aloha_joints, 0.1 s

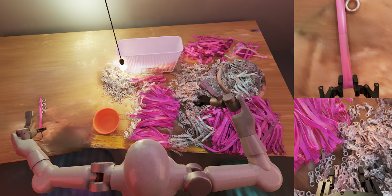R joints 127 81 -123 -99 60 48 47, 460 -312 232, 39 41 -82, 73 -68 0, 42. L joints 0 77 5 -41 -39 38 -38, 268 814 32, 34 29 -90, 29 -94 -19, 17. Camera 55 3 1198, 39 2 -92, 3 -100 -1
[-0.006, 1.352, 0.082, -0.721, -0.686, 0.672, -0.663, 0.25, 2.211, 1.416, -2.140, -1.721, 1.042, 0.838, 0.825, 0.60]

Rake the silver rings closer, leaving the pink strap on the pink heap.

[0.115, 1.385, 0.043, -0.784, -0.725, 0.620, -0.695, 0.00, 2.211, 1.416, -2.140, -1.721, 1.042, 0.838, 0.825, 0.60]
